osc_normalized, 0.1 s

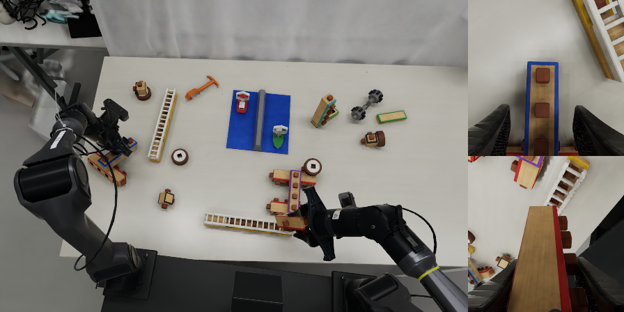R 136 -113 180, 8 52 -85, -87 -38 -32, 43. L 338 403 76, 18 -11 -98, -51 -86 0, 52. Camera -38 35 950, 39 3 -92, 11 -99 2

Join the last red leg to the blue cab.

[0.000, 0.000, 0.000, 0.000, 0.000, 0.000, 1.00, 0.006, -0.007, -0.038, 0.000, 0.000, 0.000, -0.04]
